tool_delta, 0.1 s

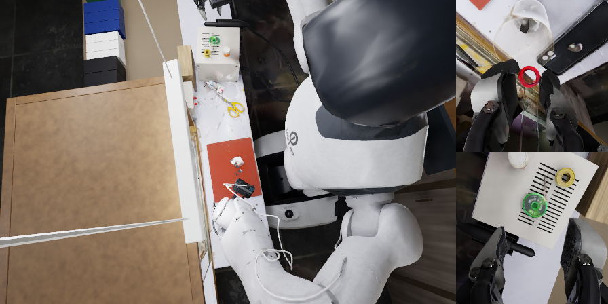R -62 796 737, 15 92 -36, -92 0 -38, 57. L 14 925 -11, 0 100 0, 87 1 -50, 18. Camera 1094, 0 97 24, 100 0 0

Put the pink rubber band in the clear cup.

R500500500500500500499 L500501514499500500482
